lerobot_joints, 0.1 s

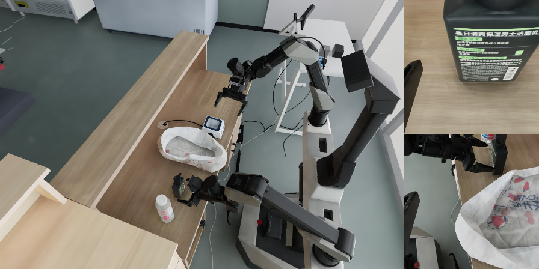R joints 18 116 -82 -4 51 -32, 427 -72 310, 25 91 -34, 96 -26 0, 100. L joints -14 155 -67 -73 10 -1, 544 207 56, 92 -8 -38, -9 -100 0, 96. Camera 355 597 982, 16 -60 -78, -97 -25 -1
{"right_j1.pos": 18.0, "right_j2.pos": 115.9, "right_j3.pos": -82.1, "right_j4.pos": -3.7, "right_j5.pos": 50.9, "right_j6.pos": -32.4, "right_grip.pos": 95, "left_j1.pos": -14.4, "left_j2.pos": 155.2, "left_j3.pos": -67.2, "left_j4.pos": -72.6, "left_j5.pos": 9.5, "left_j6.pos": -0.5, "left_grip.pos": 91}

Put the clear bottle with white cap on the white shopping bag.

{"right_j1.pos": 18.0, "right_j2.pos": 115.9, "right_j3.pos": -82.1, "right_j4.pos": -3.7, "right_j5.pos": 50.9, "right_j6.pos": -32.4, "right_grip.pos": 96, "left_j1.pos": -12.8, "left_j2.pos": 149.2, "left_j3.pos": -53.0, "left_j4.pos": -81.6, "left_j5.pos": 6.4, "left_j6.pos": 0.3, "left_grip.pos": 92}
